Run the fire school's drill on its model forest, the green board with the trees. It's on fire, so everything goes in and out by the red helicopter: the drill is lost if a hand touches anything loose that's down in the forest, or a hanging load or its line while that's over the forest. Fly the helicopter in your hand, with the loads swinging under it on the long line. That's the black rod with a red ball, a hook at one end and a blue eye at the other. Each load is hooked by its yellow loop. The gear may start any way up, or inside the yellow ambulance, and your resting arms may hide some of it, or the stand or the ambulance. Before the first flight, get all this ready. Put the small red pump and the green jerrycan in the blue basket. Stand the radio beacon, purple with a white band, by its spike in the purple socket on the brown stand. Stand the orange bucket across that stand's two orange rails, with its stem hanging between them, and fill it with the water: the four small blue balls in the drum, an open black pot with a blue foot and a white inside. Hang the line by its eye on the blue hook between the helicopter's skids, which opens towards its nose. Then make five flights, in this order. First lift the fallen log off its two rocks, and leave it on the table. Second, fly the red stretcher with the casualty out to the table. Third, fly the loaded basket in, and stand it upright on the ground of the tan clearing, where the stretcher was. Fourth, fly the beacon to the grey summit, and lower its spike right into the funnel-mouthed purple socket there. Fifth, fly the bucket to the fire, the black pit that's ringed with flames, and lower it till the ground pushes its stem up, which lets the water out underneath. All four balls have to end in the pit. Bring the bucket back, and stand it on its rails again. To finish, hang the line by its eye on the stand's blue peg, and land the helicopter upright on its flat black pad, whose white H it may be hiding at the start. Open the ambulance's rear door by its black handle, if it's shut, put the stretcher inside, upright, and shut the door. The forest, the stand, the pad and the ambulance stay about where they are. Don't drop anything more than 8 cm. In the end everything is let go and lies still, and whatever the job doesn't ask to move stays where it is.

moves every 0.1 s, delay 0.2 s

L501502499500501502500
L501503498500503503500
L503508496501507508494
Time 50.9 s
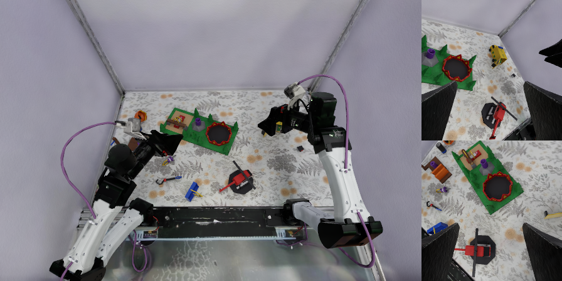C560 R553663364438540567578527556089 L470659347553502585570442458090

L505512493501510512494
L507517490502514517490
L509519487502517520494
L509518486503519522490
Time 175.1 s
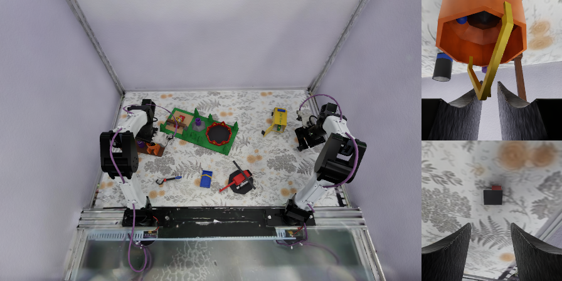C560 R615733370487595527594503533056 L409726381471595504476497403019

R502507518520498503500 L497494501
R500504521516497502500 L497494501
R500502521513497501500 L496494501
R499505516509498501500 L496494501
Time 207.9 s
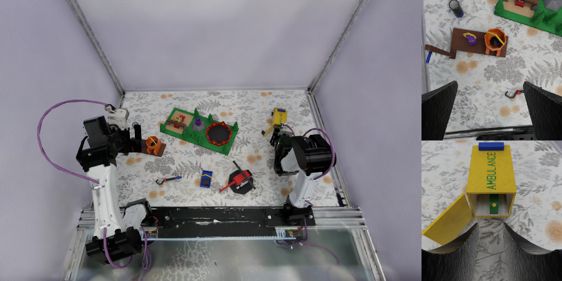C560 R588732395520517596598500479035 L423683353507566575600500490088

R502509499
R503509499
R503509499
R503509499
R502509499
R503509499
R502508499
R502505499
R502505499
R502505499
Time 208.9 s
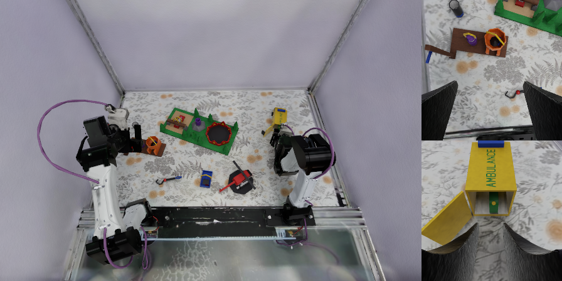C560 R589733395520518596598500479035 L423683353507566575600500490088

R502505499
R502505499
R502505499
R502505499
R502504499
R501503499
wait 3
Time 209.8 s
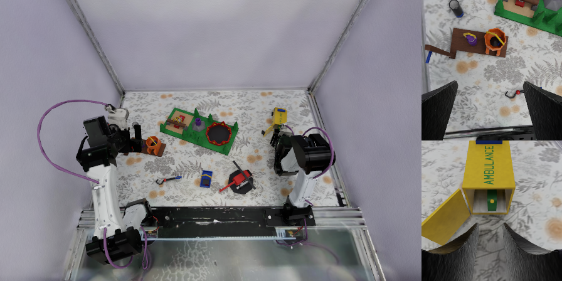C560 R589734395521519596598500479035 L423683353507566575600500490088

R500501502
R501502505501499500500
R502503508
R502502509
R502501510
R500498508
R501499508
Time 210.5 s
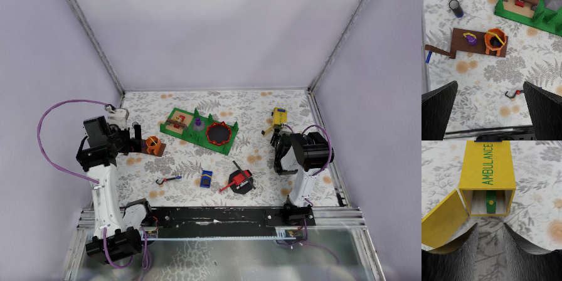C560 R590735397521519596598500479035 L423683353507566575600500490088

R501501507
R501502505
R500502503
hold
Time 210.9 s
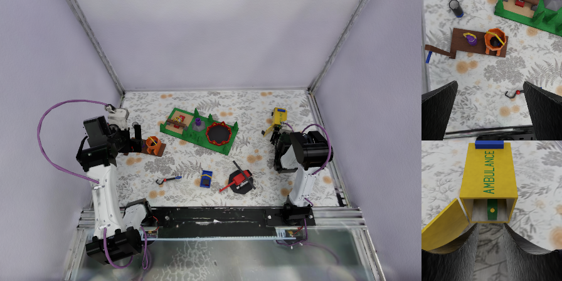C560 R590735400520518596598500479035 L423683353507566575600500490088

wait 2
R500500503
R501500505501500500500
R502501509
R503502511501500499500
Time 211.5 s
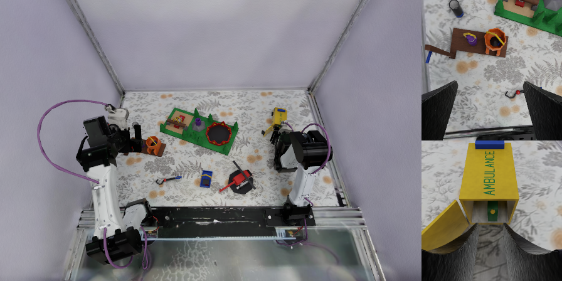C560 R590735401520517596598500480035 L423683353507566575600500490088

R503501509
R502500508
R502500507501500500500
R502499509
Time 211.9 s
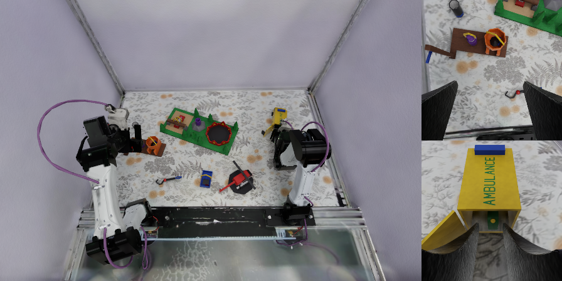C560 R591736403520517596598500479035 L423683353507566575600500490088

R502501507
R502501506501500500500
R502503506
R501503504
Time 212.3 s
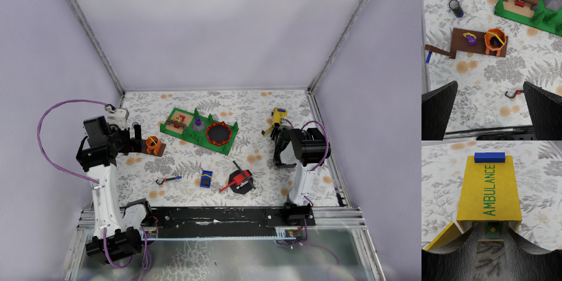C560 R591735406520515597598500479035 L423683353507566575600500490088

R501501503
hold
hold
hold
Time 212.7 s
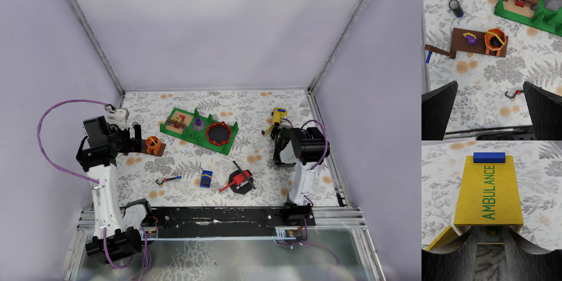C560 R592736407520515597598500479035 L423683353507566575600500490088

R500499500501500500466
R500499500500500500466
R500500500500500500479
R500500500500500500488
R500500500500500500488
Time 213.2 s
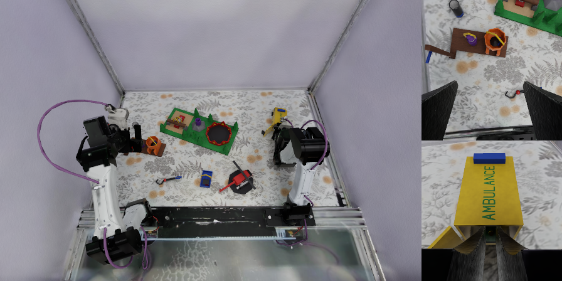C560 R592735407520515597598500479014 L423683353507566575600500490088

R500500500500500500488
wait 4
R499497497
R499494494
R497493487
R496492481
R495492480
R495491480
R495491483
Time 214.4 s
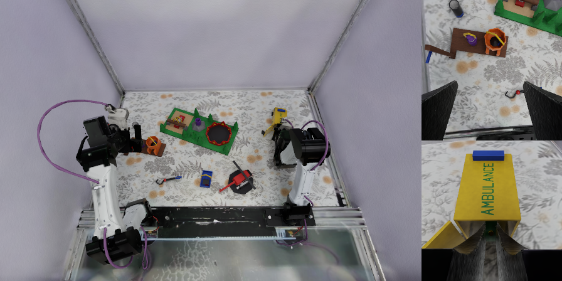C560 R592735404520516597598500479014 L423683353507566575600500490088

R495492482
R494492483
R495491486
R495491486
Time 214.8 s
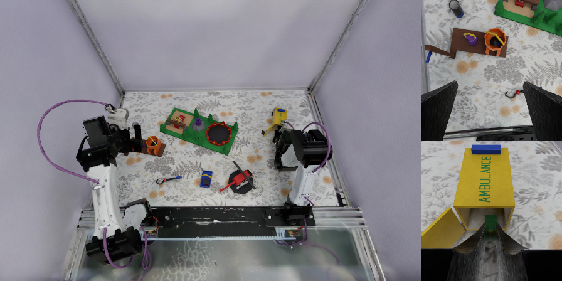C560 R591735401520517597598500480014 L423683353507566575600500490088

R496492486
R496492484
R496493487
R497493489
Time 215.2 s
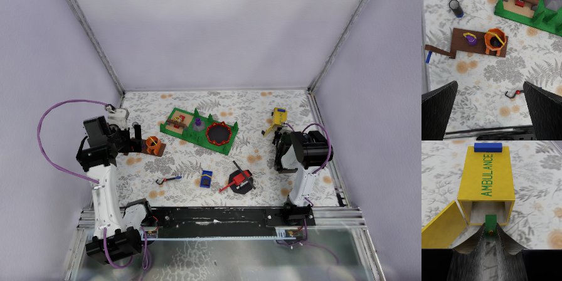C560 R590734399519516597598500480014 L423683353507566575600500490088

R498493492
R498494492
R498494492
R498495492
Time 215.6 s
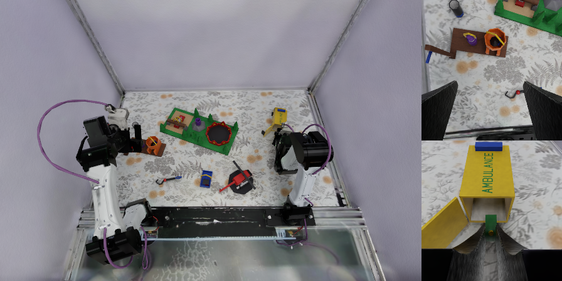C560 R590734398519516597598500480014 L423683353507566575600500490088

R498495492
R498494492
R498495492
R498495492
R498495492
R498495492
R498495492
R498495493
R499496495
R499497495
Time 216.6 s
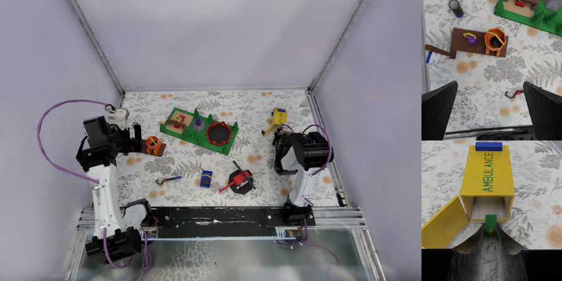C560 R590733397520515597598500480014 L423683353507566575600500490088

R499497495
R499497495
R499497495
R498497495
R499497495
R499497496
R499497497
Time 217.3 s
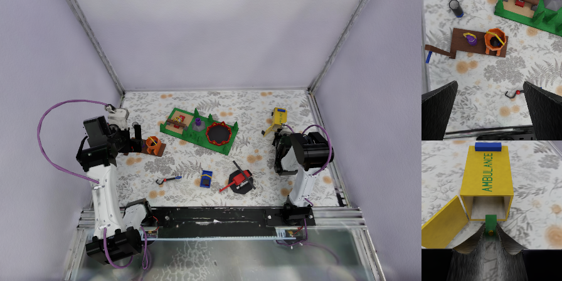C560 R590733397520515597598500480014 L423683353507566575600500490088

R499498497
R499498497
R499498497
R499499497
R499496495
R498493493
R493486488499501501490
R489482484496501501490
R479480478489500502490
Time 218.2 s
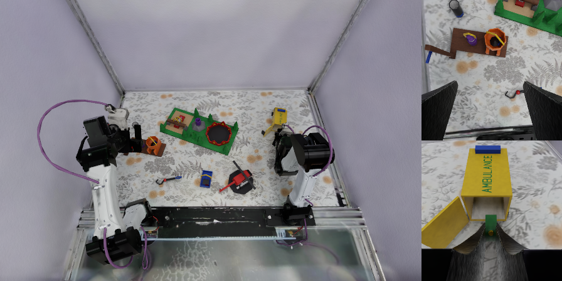C560 R590730396520513597598500479014 L423683353507566575600500490088

R472482473481501504490
R465490468472502505490
R461499466465502505490
R464507468462503504490
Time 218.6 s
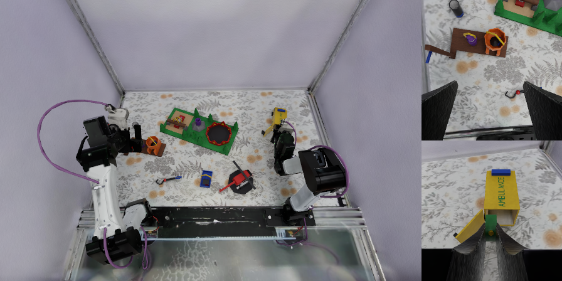C560 R582716392517513598598502482014 L423683353507566575600500490088

R468515465459504502490
R475518463462505501490
R476516462465505500490
R478514460467506500490
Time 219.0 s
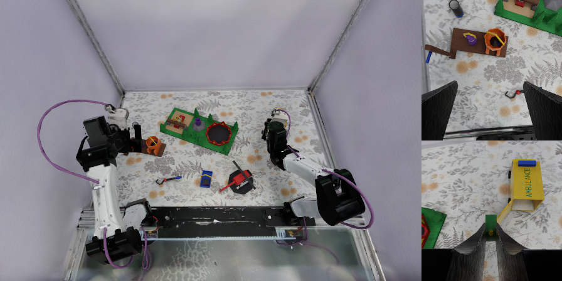C560 R567708388512535593599505485014 L423683353507566575600500490088

R480511464471505499490
R477511466472505500490
R476515465471505499490
R478516466473505499490
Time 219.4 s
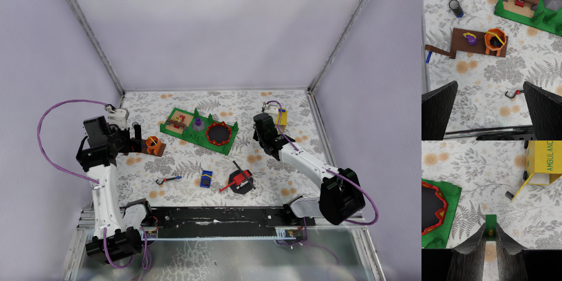C560 R555707381510558581599505485014 L423683353507566575600500490088

R474514465474504499490
R473514464473504500490
R473512466475503500490
R470512465474503501490
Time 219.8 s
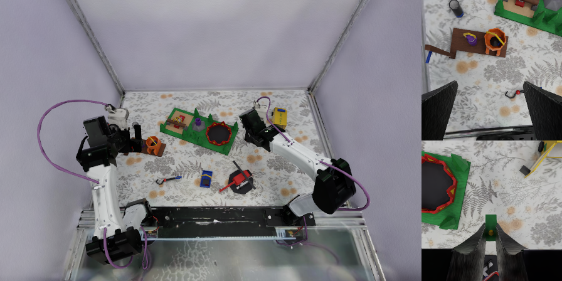C560 R545708374510573567599503483014 L423683353507566575600500490088

R470512462473503501490
R472510464474503500490
R470510463474503500490
R471511461473503500490
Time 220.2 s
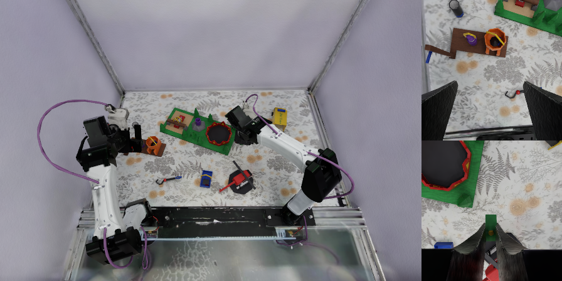C560 R533709369506585553599504483014 L423683353507566575600500490088

R474511462474502499490
R473512462474502499490
R472513461473502499490
R474512462474502499490
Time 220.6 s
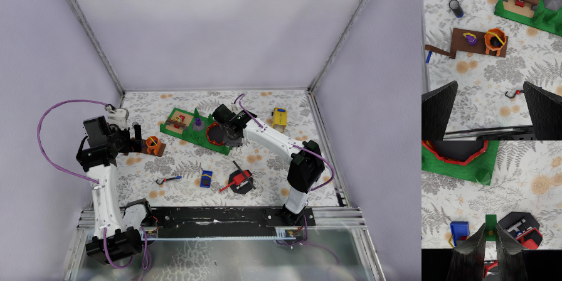C560 R521711363502593537599504483014 L423683353507566575600500490088

R473514461473502499490
R473514460473502499490
R475512462474502498490
R473514461474502498490
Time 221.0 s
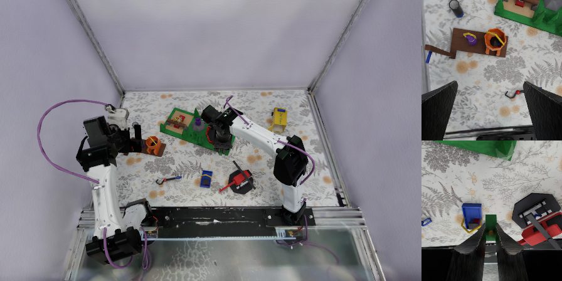C560 R509714357498598519598505483014 L423683353507566575600500490088

R473516460473502498490
R481514464476502497490
R487520467478502496490
R492524471481502496490
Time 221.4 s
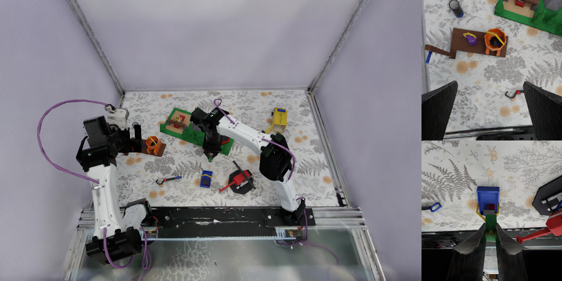C560 R497719351494600502598507484014 L423683353507566575600500490088

R498518476485502495490
R501521480488502495490
R504522483491502495490
R505524485492502495490
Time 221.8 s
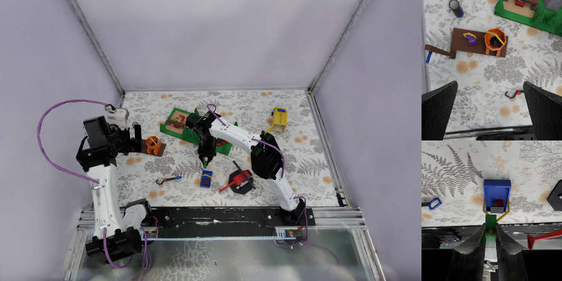C560 R494724347494600492599504483014 L423683353507566575600500490088

R508524485492502494490
R508522486493502494490
R508521486493502494490
R509521485492502494490
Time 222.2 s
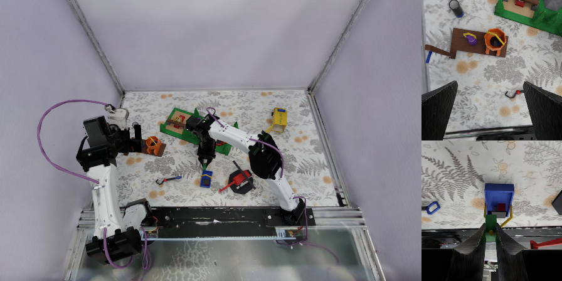C560 R494728347493599492598506483014 L423683353507566575600500490088

R509520485492502494490
R509520485492501493490
R510520485492501493490
R510520485492501493490
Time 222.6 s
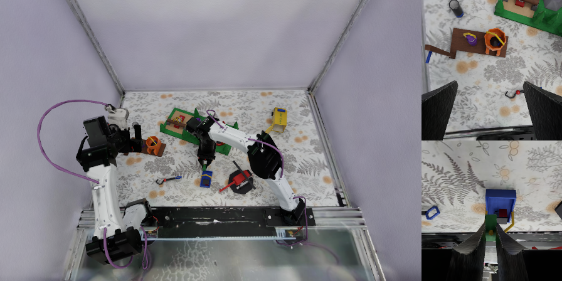C560 R493731347492599492598506483014 L423683353507566575600500490088

R511518484492501493490
R511515484492501493490
R511513484492501493490
R511511484492501493490
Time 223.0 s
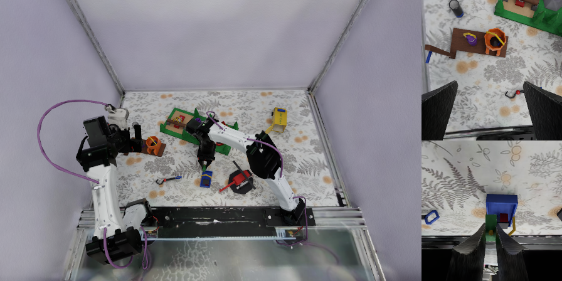C560 R493733347492599492598507483014 L423683353507566575600500490088

R512511483492501492490
R512510484492501492490
R511508486493502493490
R510506487494502494490
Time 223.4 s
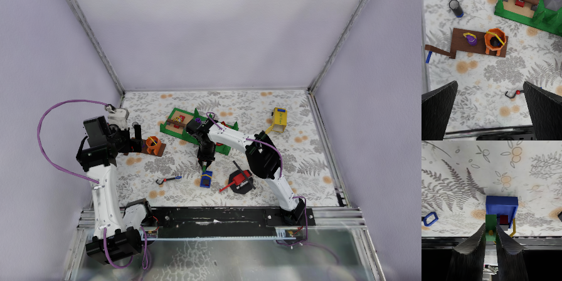C560 R493735347493599491598506483014 L423683353507566575600500490088

R510506487494502494490
R510506487494501494490
R510505487494501494490
R510505488494501494490
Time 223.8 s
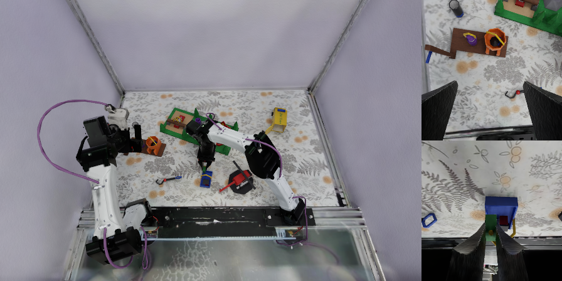C560 R493735346493599491598505482014 L423683353507566575600500490088

R510505488494501494490
R510505488494501494490
R510505488494501494490
R509505488494501494490
R509504489494501495490
R507502491496501496490
R505500493497501497490
R505500494497501497490
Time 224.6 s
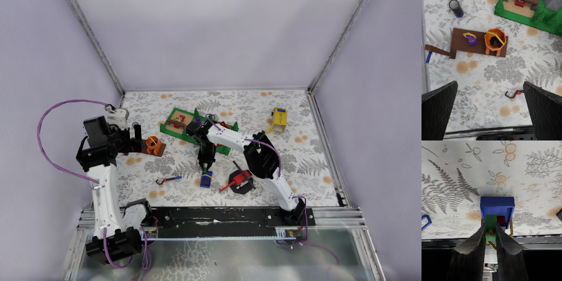C560 R494736345496599488598502482014 L423683353507566575600500490088

R505500494497500498490
R505500494498500498490
R505500494498500498490
R505500495498500498490
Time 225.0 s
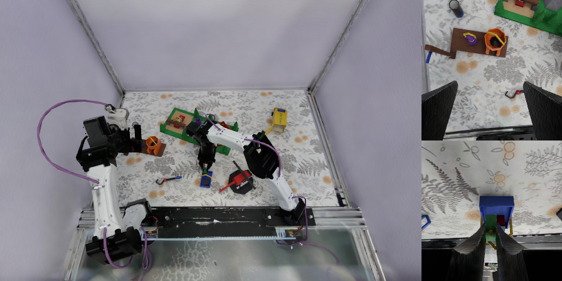C560 R494736345496599488598502482014 L423683353507566575600500490088

R504499496
R504499496
R504499496
R504500495
R504501495499500498490
R504503494
R503503495501501498490
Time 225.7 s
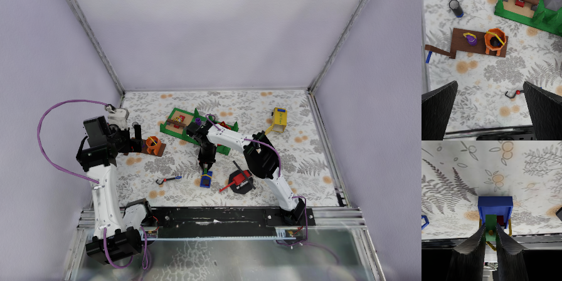C560 R495737344497599487598501482014 L423683353507566575600500490088

R503502496
R502500498
R500496500
R500495501
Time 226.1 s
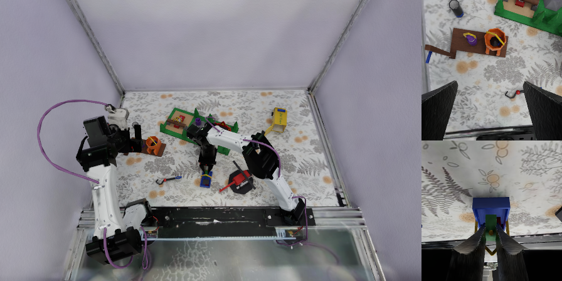C560 R496739342499599486598499482014 L423683353507566575600500490088

R501495501
R501495501
R501495501
R501495501
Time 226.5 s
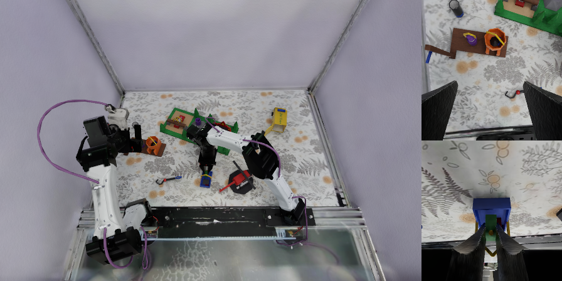C560 R495739342498599486598499481014 L423683353507566575600500490088

R501495501
R501495501
R501495501
R501495501
R501495501
R501495501
R501494501
R501494501
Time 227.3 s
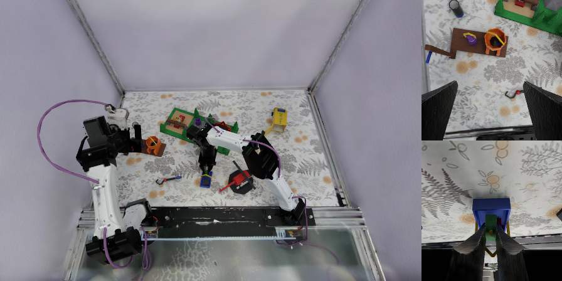C560 R496739342499599486598499481014 L423683353507566575600500490088

R500494501
R500494501
R500494501
R500494501
R500494501
R500494501
R500495501
R501497500
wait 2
R501503500
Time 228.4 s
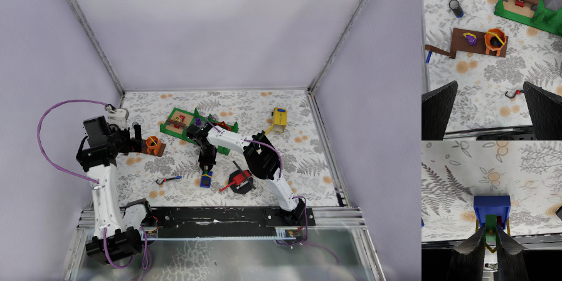C560 R496738343498599487598500481014 L423683353507566575600500490088

R501506500
R501508500
R500509501
R498507502
R498505502
R498503502
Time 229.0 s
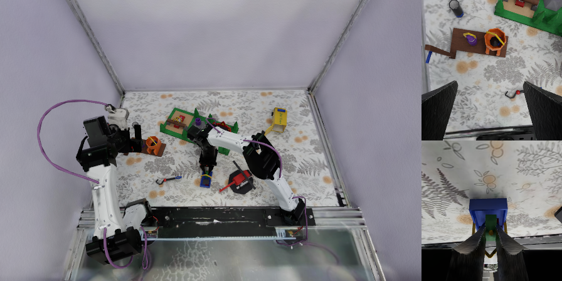C560 R496740342499599487598499481014 L423683353507566575600500490088

R499503501
R499503501
R499503501
R499503501
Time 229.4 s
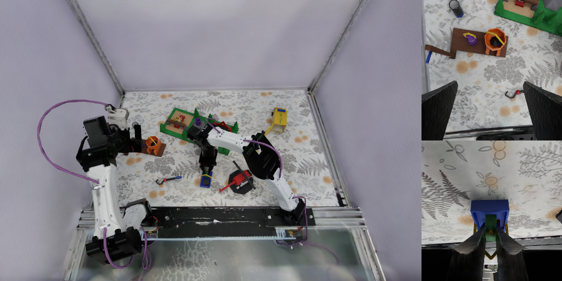C560 R496740342498599487598499481014 L423683353507566575600500490088

R499503501
R499503501
R499503501
R500503501
R500503500
R500503500
R500503500
R500503500
R500503500
R501503500
R501502500
R500502500
R501502500
R501503500
R500503500
R500503500
R501502500
R501502500
R501502500499499500514
R500503500499499500510
R500502500499499500509
R500503500
R500502500
R500503500
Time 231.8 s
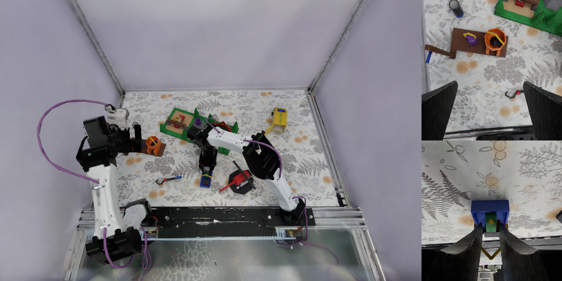C560 R496740342498599487598499481024 L423683353507566575600500490088

R500503500
R500503500
R500503500
R500503500
R500502500
R500503500
R500503500
R500503500
R500503500
R500503500
R500503500
R500502500
R500502500
R500503500
R500503500
R500503500
R500502500
R500503500
R500503500
R500503500
R500502500
R500502500
R500502500
R500503500
R500503500
R500499501 L502503499499502501500
R500496500 L504505498499504502500
R500486500 L509512495497509503490
R500475501 L514518493495514505490
R501464501502498502500 L521526489493520507483
R502456501504498505500 L526531487491525508490
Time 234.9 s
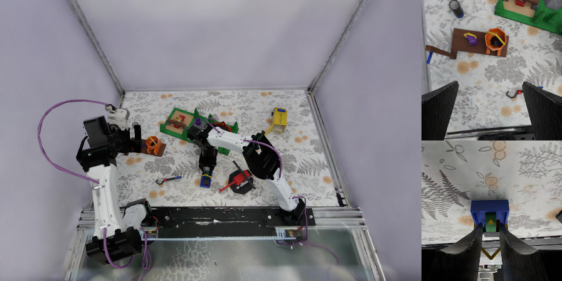C560 R496739342499599487598499481024 L423684353508566574599503487079

R507455499509495509500 L527534484490527509483
R511456499512493512500 L527534483490527509489
R516464498516491514500 L526535482490527509483
R514471500518490516500 L526535482490527509490
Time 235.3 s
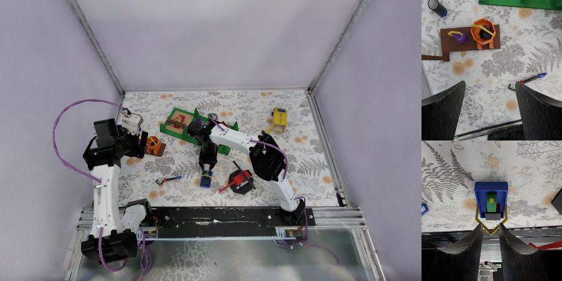C560 R498727341493599493598506482024 L430692351518573566593509464060

R511477504520489518500 L525535482490527509484
R507477507521489519500 L525535482490527510490
R505476510523489520505 L524536482489527510485
R504475510523488520505 L522536481489526510491
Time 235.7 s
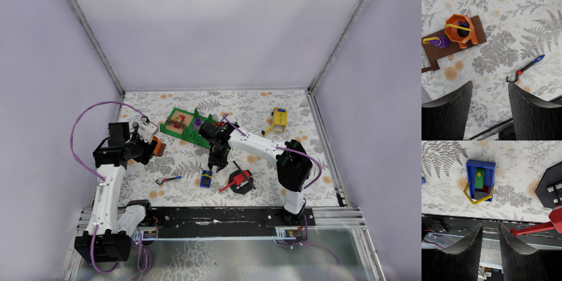C560 R505719337479598506597522492024 L438700347528579555580513441042

R504474511524488520505 L519536481489525511491
R504473512524489520500 L518536481489525512500
R505473513524489520500 L518536481489525512500
R505472513524489521500 L517536481490525512500
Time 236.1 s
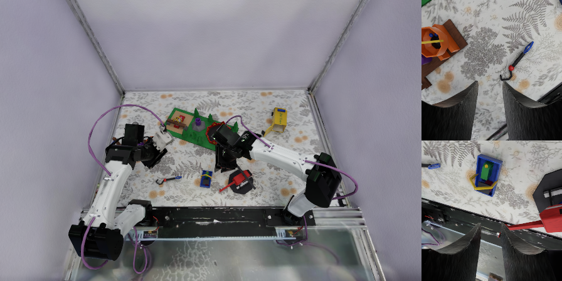C560 R509711335460589521592539507029 L446708344534585540560513421031

R504471512523489521500 L517535481490524512500
R504470510523488521500 L517534483491524512500
R502468508523487521505 L516533486492523511500
R502468507524487521505 L515534487493522510500
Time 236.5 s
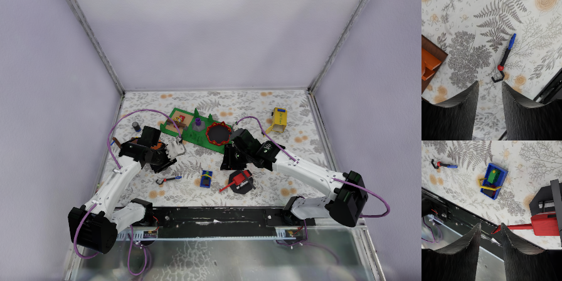C560 R514706336446577533584550520029 L452716339533591525540510409031

R503467506524487521505 L512532490495518508500
R503466505524486521500 L510531492496514507500
R503465505524486520500 L506525495498509505500
R503464503525485520500 L503520497499506504500
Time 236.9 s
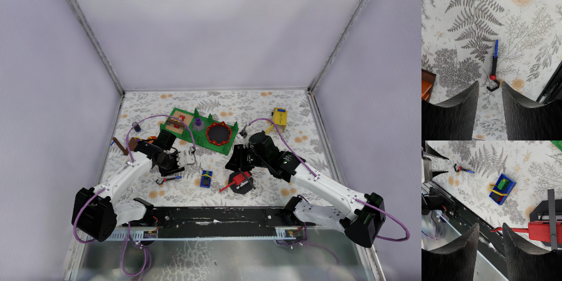C560 R520698335429557542570560539034 L458726336529595511518505402031

R503464501525485520500 L500513498499503502500
R505463500526485520500 L498509497499502502500
R505462499526485520500 L497507495498502502500
R506461497527484520500 L496507493498502503500
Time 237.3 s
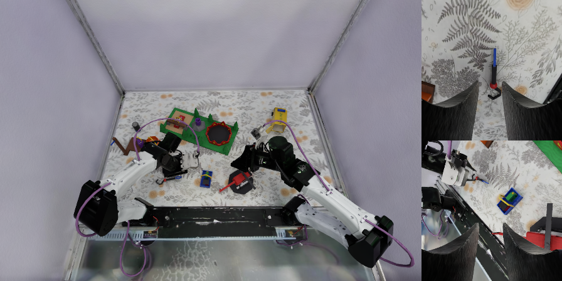C560 R524690335418535545556562554034 L459729337529595510515506401031

R506461495527484520500 L496507493498502503500
R507459493528483519500 L496507493497502503500
R507462492527484518500 L496507492497502503500
R506463491525485516500 L496507492497502503500
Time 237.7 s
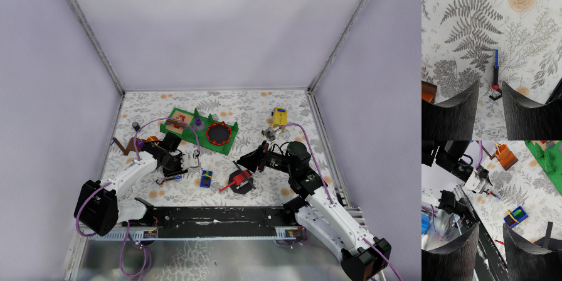C560 R529682335410509543540558571034 L459729338529595511514507401031

R505466490522486514500 L496507492497502503500
R504469490520487512500 L496507492497502503500
R505474491517489510500 L496507492497502503500
R505480493514491508500 L496507492497502503500
